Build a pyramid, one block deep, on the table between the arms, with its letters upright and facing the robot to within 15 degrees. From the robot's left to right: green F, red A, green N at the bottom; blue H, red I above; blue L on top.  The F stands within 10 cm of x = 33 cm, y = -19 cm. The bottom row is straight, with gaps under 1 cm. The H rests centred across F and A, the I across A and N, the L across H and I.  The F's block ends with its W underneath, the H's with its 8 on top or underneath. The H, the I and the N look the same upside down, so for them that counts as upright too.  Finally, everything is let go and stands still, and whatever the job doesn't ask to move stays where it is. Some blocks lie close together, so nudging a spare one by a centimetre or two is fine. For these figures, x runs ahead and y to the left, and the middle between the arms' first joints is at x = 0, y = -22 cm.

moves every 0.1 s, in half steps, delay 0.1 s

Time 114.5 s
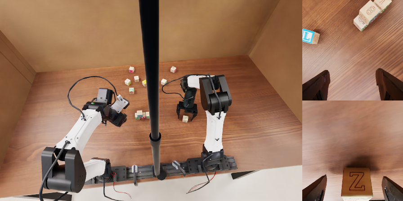C556 R542722361492590458598499478069 L454694351524591534582499443059

hold
hold
R500500502502500500460
R502498502502500500460
R502498500500500500468
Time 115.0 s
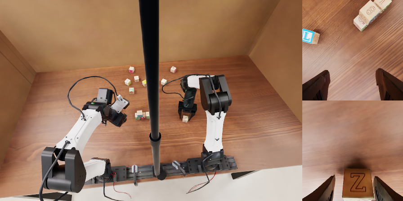C556 R542722361492590458598499478039 L454694351524591534582499443059

R502498498500500500486
R502498498500500500487
R502498498500498500488
R502498498500498500488
R491470505506492505490
R481442512511486509490
R465426513522476520490
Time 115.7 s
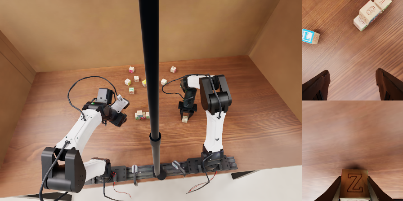C556 R542721360492590456598499479029 L454694351524591534582499443059

R450416524533468533490
R424426523548450547490
R406446516555438555490
R395458504561426560490
R392460494561422562490
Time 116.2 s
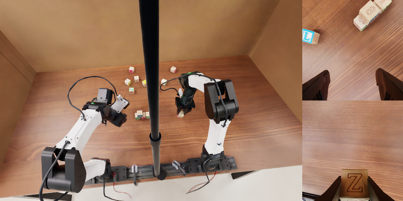C556 R532711364479595477597522504029 L454694351524591534582499443059

R390458492563418562490
R390454490563416562490
R391452486565416562490
R391452484564416564490
R394464476560416564490
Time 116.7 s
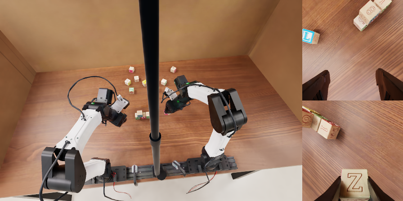C556 R515708366452588500574541554029 L454694351524591534582499443059

R396476472559414562490
R402476475559418560490
R408480477559420558490
R413476490557428553490
R416470500560434550490
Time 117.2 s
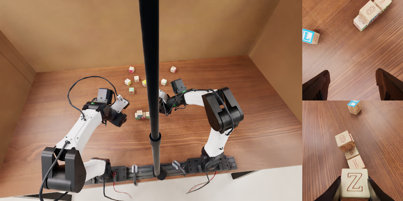C556 R496704369420560502520523595029 L454694351524591534582499443059

R430484502547448538490
R439492504535460529490
R458514494520472518490
R474532482509480511490
R482524482505486509490
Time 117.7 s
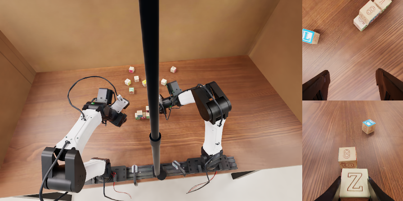C556 R488708370411545494494502600029 L454694351524591534582499443059

R484516482501490506490
R486506481500490504490
R486502481500490504490
R486498481500490504490
R486498483500492504490
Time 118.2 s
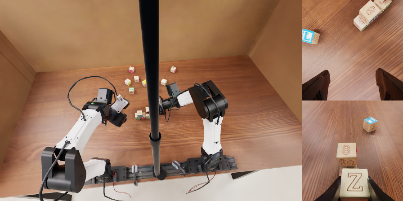C556 R487711370410544493492500600029 L454694351524591534582499443059

R486498483500492504490
R488500483500492504490
R489500485500494504490
R495500491
R498500496
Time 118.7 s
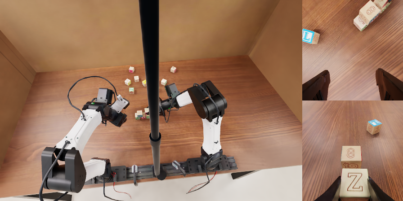C556 R486711369410543490489500599029 L454694351524591534582499443059

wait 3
R500502502498502498490
R502504504496504496490
R494506503496504496490
R488508501
R486510501498502498490
R486512503
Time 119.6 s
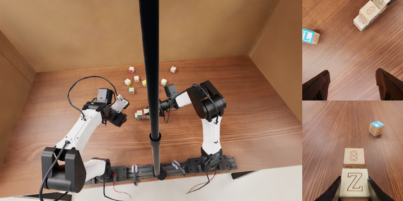C556 R485711368410542489488500599029 L454694351524591534582499443059

R491516505
R495516506496504498490
R499514506496506496490
R501510506498506496490
R502504504500504498490
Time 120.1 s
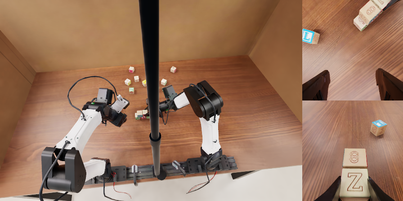C556 R483713367410541488487500599029 L454694351524591534582499443059

R502502502500502498490
hold
hold
hold
hold
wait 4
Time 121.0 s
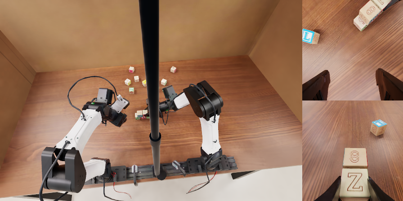C556 R483713367410541489488500599029 L454694351524591534582499443059

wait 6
R500500504502500500531
R500500504502500500531
R498496504502500500519
R498494502
R498494502
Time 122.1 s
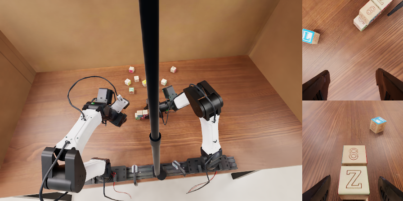C556 R483714367410543490489501599059 L454694351524591534582499443059

R498492502
R502468518504506500500 L487498509501504510500
R509444537508512499500 L472494520500506522500
R532412549509526489500 L458506542486512539500
R549386557510536481500 L448526560469518551500
R595394561505554470500 L438548583452524560500
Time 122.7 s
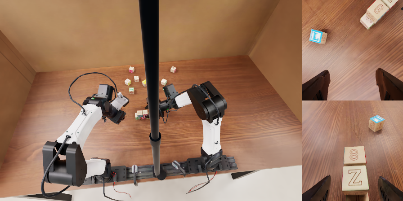C556 R486709368413548493494505600059 L451693355516594529580505440059

R629418562500568460500 L433554598444526565500
R654440570496580455500 L442554607444526559500
R664454577494584453500 L454554604449526552500
R670466574492586453500 L473556576460522539500
R672466570494588451500 L489560551469520527500
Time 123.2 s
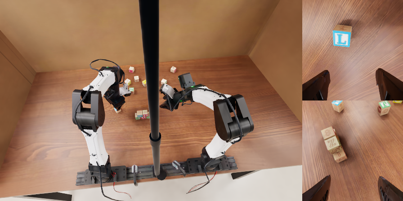C556 R511696376433571521537508593059 L441703375485598489570503428059

R659468559494580455500 L496544524478516516500
R648470550492574459500 L501530514487512511500
R613488540491558469500 L502516504491508507500
R585506532490542477500 L502512500493506505500
R554508523491528485500 L504516496493506505500
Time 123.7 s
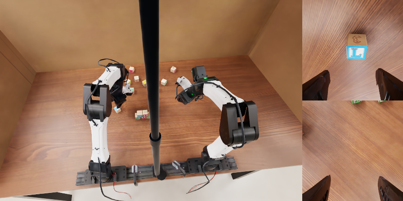C556 R536693382465587534572502569059 L440708380477595481566501425059

R538506520495520489500 L505518494493506505500
R524496518501512494500 L505518494493506505500
R518492518502510496500 L505516494494504503500
R517492514502508498500 L503510494
R515494513502508498500 L500504496
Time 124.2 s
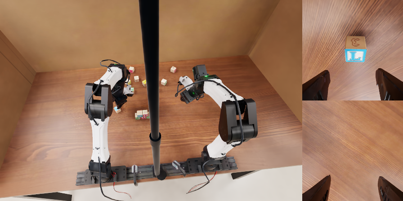C556 R541695383473591533578501562059 L440710380474594479564501423059

R515494513502506498500
R511496511
R507498507
R504500502
hold
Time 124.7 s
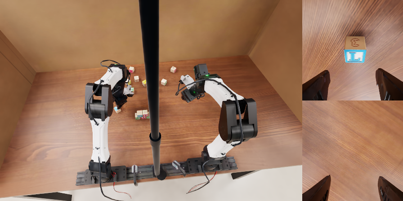C556 R543694385475591534580499560059 L440710380474594479564501423059

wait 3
L501522492498502500500
L501546486496502500500
L501564484
L501568486
L499560488
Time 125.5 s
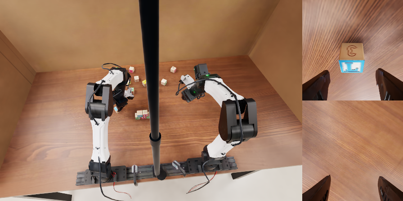C556 R543694385475591534580499560059 L440716379474594479563500423059

L499546490
L500522500
L503504510502500500500
L503500510
L503498514
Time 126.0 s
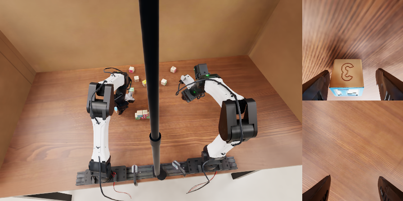C556 R543694385475591534580499560059 L440722377473594477563499423059

L501498514
L501498514
L501498514
L501498514
L501498512
L499500508
L500500504
hold
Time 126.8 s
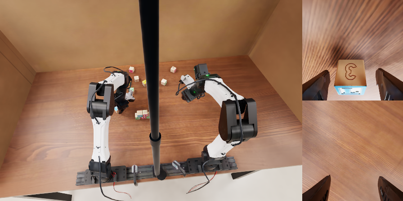C556 R543694385475591534580499560059 L440722379474594478563500422059

hold
hold
L500500500500500500460
L500500500500500500460
L500500500500500500478
L500500500500500500487
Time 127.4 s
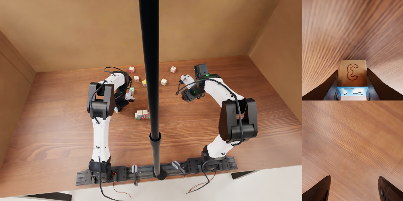C556 R543694385475591534580499560059 L440722379473594478563500422030

L500500500500500500487
L500500500500500500487
L509468507507494495490
L519434514513488489490
L533404509528478482490
L544382502540468478490
